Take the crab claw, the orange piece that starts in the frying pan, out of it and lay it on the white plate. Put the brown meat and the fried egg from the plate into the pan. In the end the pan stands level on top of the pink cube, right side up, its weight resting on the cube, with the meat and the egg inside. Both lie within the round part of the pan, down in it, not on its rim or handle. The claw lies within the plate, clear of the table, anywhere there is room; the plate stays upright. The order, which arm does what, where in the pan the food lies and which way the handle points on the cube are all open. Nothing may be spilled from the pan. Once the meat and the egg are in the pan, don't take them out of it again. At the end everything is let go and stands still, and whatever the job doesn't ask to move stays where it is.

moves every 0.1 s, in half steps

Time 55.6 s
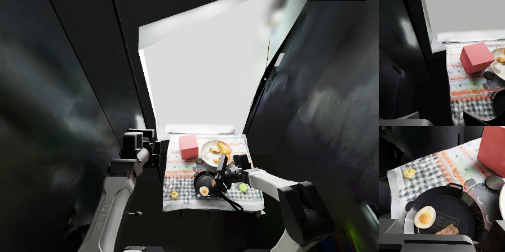C546 R533704345424561522535510593047 L459653350505566575600500493074

R500500500498500499511
R500500500498500499506
hold
hold
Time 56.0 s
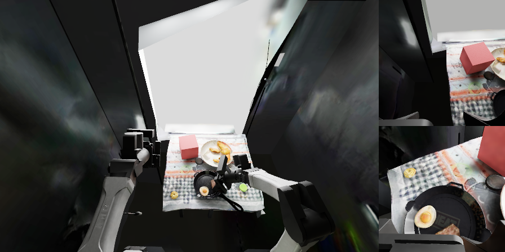C546 R533704345424562522535511593054 L459653350505566575600500493074

R499496502
R499496504
R501474506
R504452505
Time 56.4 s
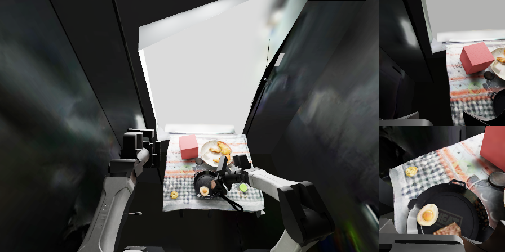C546 R534705343425563520535513593054 L459653350505566575600500493074

R503422509507500500500
R505394518515500503500
R513398499518510498500
R523416477520518492500
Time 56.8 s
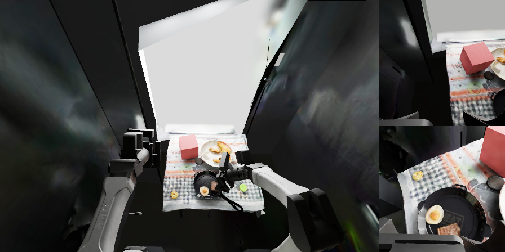C546 R535694341426564521537513592054 L459653350505566575600500493074

R533454447512526486521
R540496421501532481521
R540518414494534479509
R538518422496534481500
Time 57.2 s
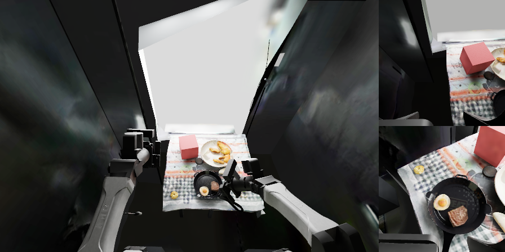C546 R541691330435569531549507587075 L459653350505566575600500493074

R533510436499532483500
R531508446500530486500
R527510453499526487500
R525510459498524489500
